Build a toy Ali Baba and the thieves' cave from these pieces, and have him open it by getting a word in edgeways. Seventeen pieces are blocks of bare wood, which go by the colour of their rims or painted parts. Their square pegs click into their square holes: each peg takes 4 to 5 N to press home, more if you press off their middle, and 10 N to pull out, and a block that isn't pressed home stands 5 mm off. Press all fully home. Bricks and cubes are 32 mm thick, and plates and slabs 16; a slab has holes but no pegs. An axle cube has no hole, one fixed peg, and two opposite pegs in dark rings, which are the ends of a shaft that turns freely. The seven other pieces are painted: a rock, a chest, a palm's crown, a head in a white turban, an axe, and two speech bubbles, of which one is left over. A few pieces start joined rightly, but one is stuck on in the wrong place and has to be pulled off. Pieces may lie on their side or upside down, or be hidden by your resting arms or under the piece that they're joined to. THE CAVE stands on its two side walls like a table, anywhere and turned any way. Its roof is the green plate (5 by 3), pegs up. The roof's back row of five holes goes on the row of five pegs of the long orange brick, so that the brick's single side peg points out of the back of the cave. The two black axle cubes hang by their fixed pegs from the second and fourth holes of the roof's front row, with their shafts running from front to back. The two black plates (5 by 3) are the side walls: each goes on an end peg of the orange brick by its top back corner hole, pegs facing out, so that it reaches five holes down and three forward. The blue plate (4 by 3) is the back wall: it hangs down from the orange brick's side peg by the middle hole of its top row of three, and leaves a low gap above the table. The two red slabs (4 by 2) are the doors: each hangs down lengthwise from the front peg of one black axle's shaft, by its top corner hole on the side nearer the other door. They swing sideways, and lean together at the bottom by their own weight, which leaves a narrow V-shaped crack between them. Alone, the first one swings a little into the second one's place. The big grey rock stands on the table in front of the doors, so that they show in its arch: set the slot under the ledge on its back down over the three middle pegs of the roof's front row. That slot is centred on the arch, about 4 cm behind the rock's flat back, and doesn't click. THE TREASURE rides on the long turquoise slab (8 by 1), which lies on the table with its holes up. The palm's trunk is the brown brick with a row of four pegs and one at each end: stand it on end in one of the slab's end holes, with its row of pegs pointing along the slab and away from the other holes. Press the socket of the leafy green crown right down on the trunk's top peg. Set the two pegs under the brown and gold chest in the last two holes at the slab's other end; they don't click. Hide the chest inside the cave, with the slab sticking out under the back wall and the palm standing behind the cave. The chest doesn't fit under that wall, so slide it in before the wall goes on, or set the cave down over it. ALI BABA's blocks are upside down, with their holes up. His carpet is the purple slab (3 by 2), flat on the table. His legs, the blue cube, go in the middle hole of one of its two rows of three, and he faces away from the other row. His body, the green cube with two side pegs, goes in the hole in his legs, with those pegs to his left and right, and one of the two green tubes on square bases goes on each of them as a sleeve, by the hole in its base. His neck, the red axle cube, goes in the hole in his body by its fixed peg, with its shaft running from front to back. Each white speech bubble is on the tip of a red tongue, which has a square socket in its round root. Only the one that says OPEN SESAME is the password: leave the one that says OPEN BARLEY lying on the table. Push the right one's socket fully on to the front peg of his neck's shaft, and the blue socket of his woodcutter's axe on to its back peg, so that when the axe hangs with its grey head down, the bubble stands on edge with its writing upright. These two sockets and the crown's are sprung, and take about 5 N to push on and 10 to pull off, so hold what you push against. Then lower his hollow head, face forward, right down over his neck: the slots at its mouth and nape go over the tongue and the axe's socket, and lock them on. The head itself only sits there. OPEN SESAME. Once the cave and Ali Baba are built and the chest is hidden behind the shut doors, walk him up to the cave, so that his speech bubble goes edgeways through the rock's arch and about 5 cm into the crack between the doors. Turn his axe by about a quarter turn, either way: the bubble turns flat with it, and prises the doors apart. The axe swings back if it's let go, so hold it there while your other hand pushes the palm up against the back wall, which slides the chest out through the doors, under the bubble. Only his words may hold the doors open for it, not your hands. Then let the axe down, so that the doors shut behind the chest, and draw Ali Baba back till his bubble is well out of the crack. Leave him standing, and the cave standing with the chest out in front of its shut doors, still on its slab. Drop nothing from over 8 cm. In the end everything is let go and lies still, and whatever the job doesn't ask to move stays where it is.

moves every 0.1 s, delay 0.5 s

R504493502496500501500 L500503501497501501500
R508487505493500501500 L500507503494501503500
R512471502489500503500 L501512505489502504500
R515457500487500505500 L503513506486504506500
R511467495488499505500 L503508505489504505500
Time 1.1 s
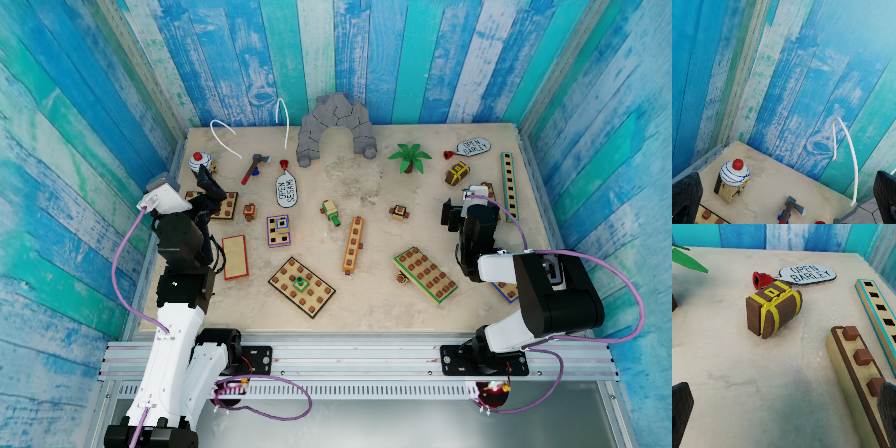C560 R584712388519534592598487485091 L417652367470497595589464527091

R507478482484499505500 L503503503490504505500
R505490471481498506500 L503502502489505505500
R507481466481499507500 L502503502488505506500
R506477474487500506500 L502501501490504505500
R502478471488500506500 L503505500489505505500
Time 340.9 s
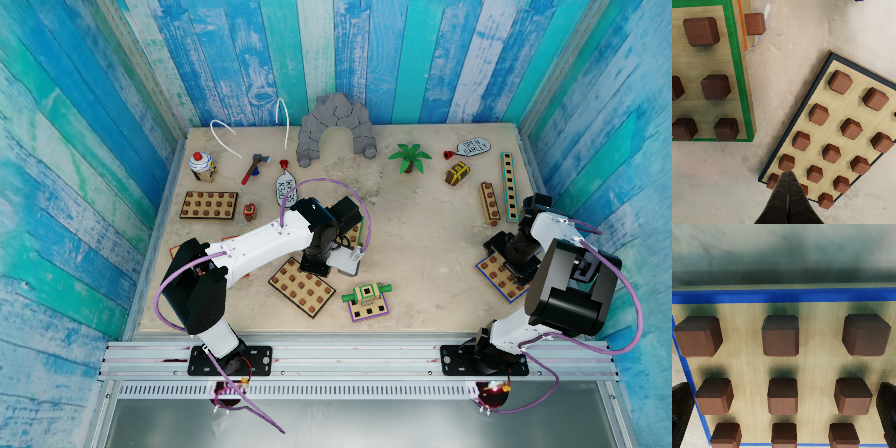C560 R604731346501600500556500417077 L483713342495599509477507403000

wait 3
R500490500 L498502500
R500480500 L496504500499499501500
R500469500 L495505500498498501500
R499457501 L494506500498498502500
R486463508501496500490 L495506499498498502500
R472473511501493500490 L496506498498499502500
R471485507499493500490 L496506498498499502500
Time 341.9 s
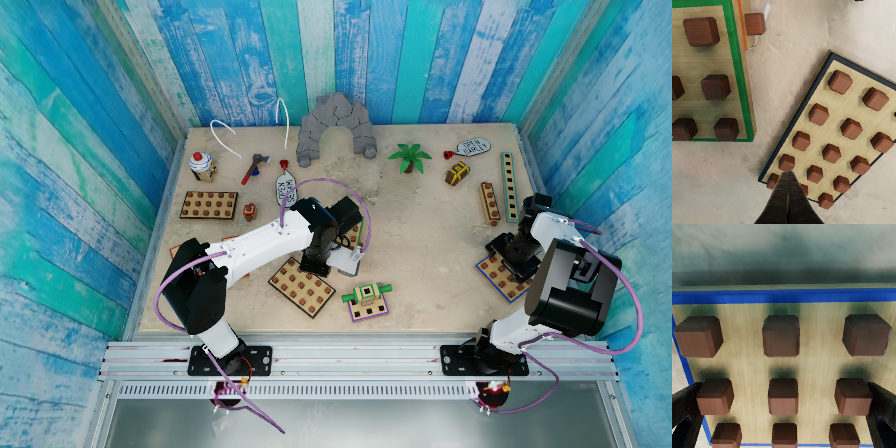C560 R604731345501600500556500417077 L483713342495599509477507403000

R467489507499493500490 L496506497498499502500
R466489509500494499490 L496506497498499502500
R460490512501492499490 L496506497498499502500
R458490510501492499490 L496506497498499502500
R459491508500493499490 L496506497498499502500
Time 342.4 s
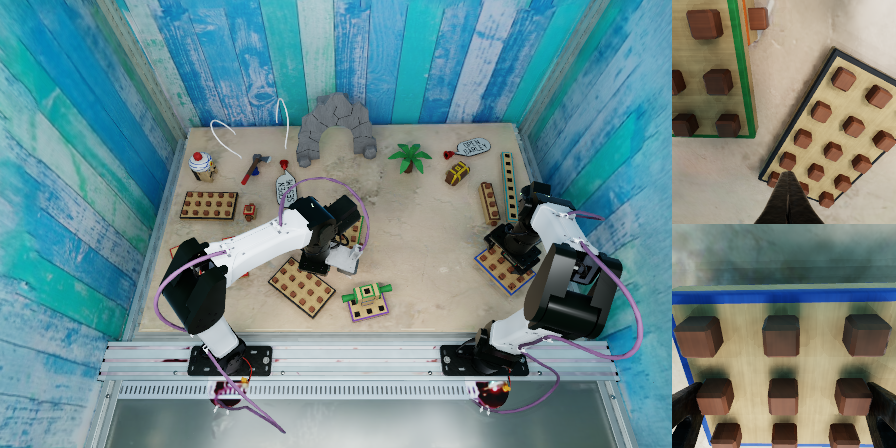C560 R600724349500600500560500420077 L483713343495600509478507403000

R458492508500493499490 L496506497498499502500
R471492507500496499490 L497506497
R470492503501496499490 L497506497
R467492501501495499490 L497506497
R458492500501492499490 L497506497
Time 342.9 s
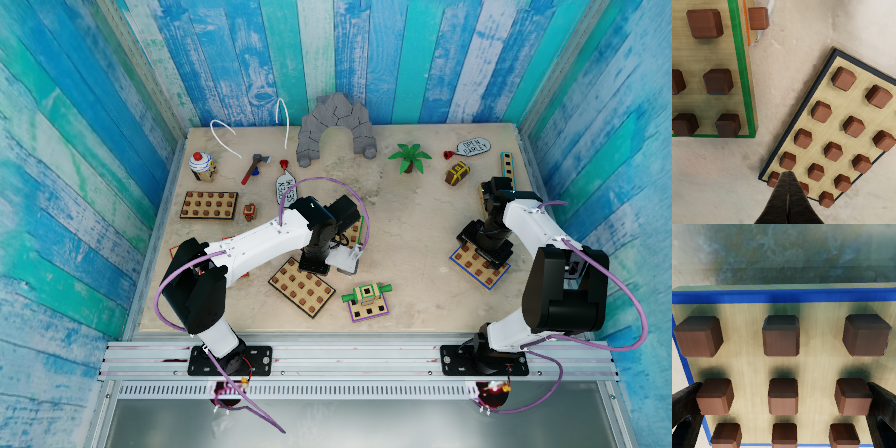C560 R584723351499600500571500430077 L483713343495600509478507403000

R470492502501495499490 L497506497
R471492500502496499490 L497506497
R467492498502496500490 L498505498
R464492497502494500490 L499503499
R465493496502494500490 L499502500
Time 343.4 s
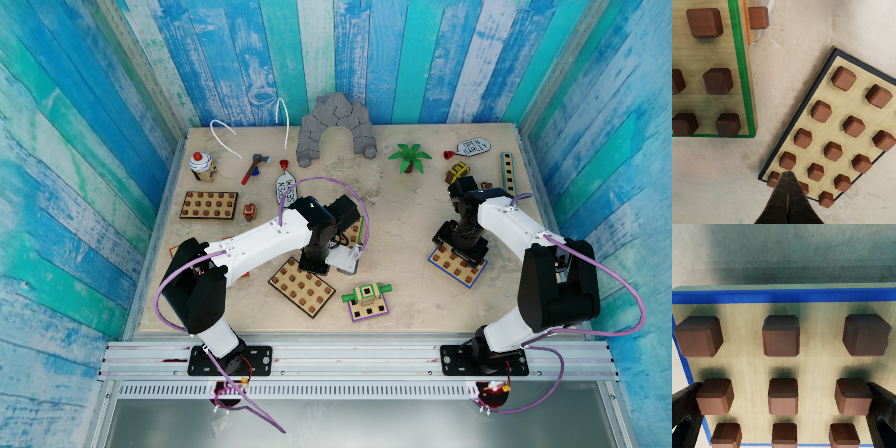C560 R567724351500600499580500440077 L483713343495600508478507403000

R470493497503496500490 L499502500
R472492497503496500490 L499502500
R481492501503499500490
R484492502503499500490
R485492503503499500490 L500502500
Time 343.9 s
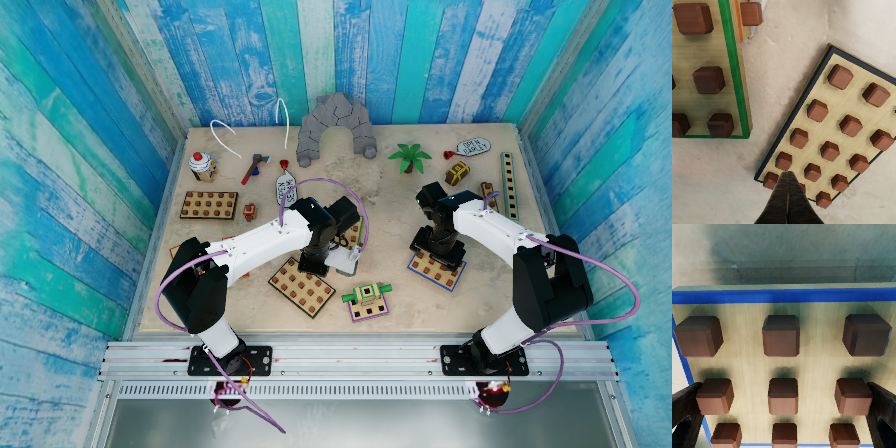C560 R556725348500600498585499447077 L482714342494600507478506403000

R483491502503498500490
R484491503503498500490
R487491503503499501490
R488491503503499501490
R488492502503499500490
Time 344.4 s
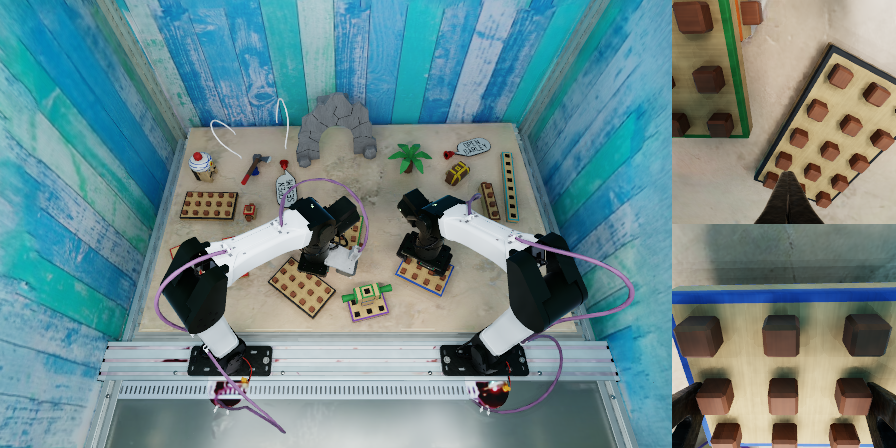C560 R547725345500600497588498452077 L482714342494600507478506403000

R487492502503499500490
R488492503503499501490
R491491505503499501490
R493491506503500501490
R494491506503500501490
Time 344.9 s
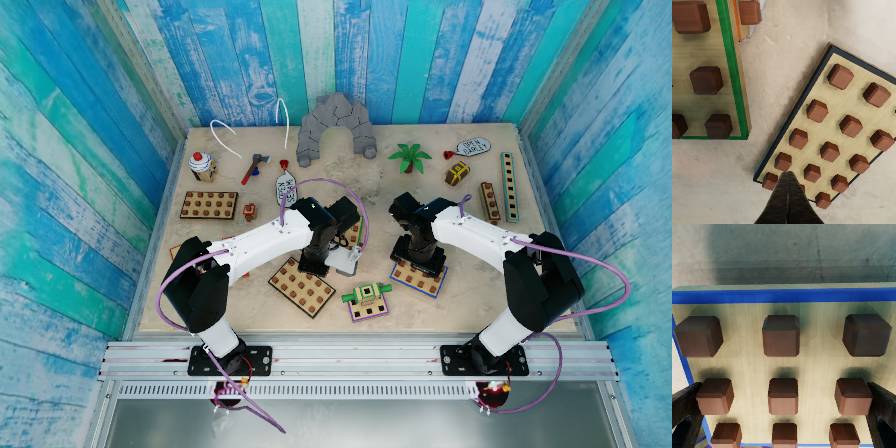C560 R544725343500600498589499455077 L482715342493600507478505403000

R494491506503500501490
R494491506503500501490
R494491506503500501490
R494491506503500501490
R495492504
R498495502
R501497500
R502498500
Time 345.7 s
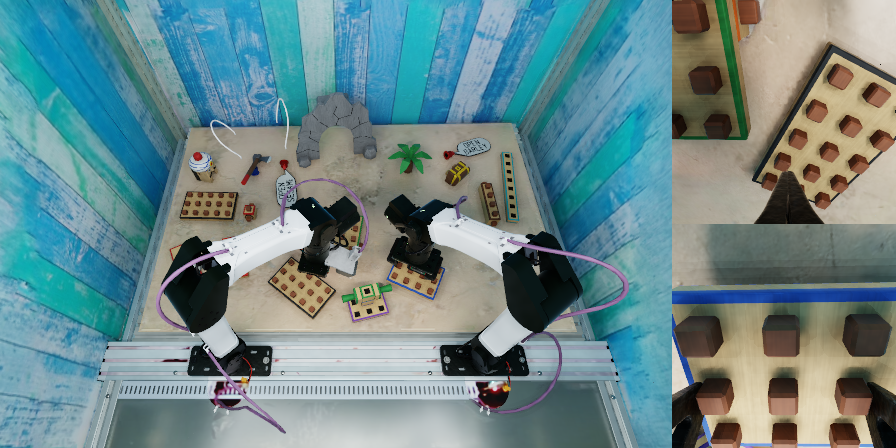C560 R542725343500600498590499455077 L482715342493600507478505402000

R502498500
R501498500
R501498500
R502498500
R501498500
R501498500
R502498500
R502498500
R502498500
R502498500
R502498500
R501498500
R502498500
R502498499
R502499499
R502499499
R502504499
R502508498
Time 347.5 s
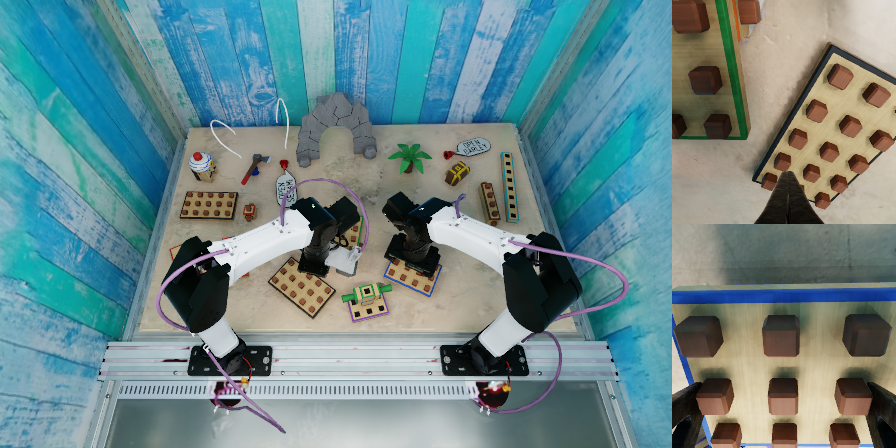C560 R540723344499600500589501455077 L482715342493600507478505402000

R502508498
R502512498
R502515497
R503517496
R503516496
R503516497
R503516497
R503515496
R503513496
